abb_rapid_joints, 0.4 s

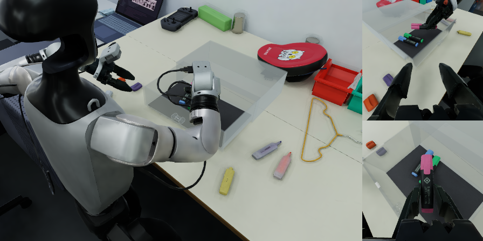R joints -53 -18 27 7 27 73 22, 369 3 84, 42 54 -73, 76 -65 -4, 24. L joints 17 66 15 -32 -49 36 -39, 246 167 120, 56 -64 -53, -74 -68 3, 52. Camera -181 -432 667, 53 48 -70, 68 -74 0
T_ROB_R: MoveAbsJ [-52.8,-18.1,26.5,7.4,27.2,73.1,21.9], vmax, fine, tool0;
T_ROB_R: g_MoveTo 24.4;
T_ROB_L: MoveAbsJ [16.8,66.1,14.8,-32.3,-49.3,35.7,-38.7], vmax, fine, tool0;
T_ROB_L: g_MoveTo 51.9;

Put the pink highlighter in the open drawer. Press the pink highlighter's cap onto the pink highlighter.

T_ROB_R: MoveAbsJ [-56.1,-1.1,15.3,26.3,20.9,73.2,1.2], vmax, fine, tool0;
T_ROB_R: g_MoveTo 6.8;
T_ROB_L: MoveAbsJ [29.9,54.1,27.1,-39.5,-50.7,38.4,-24.9], vmax, fine, tool0;
T_ROB_L: g_MoveTo 51.3;
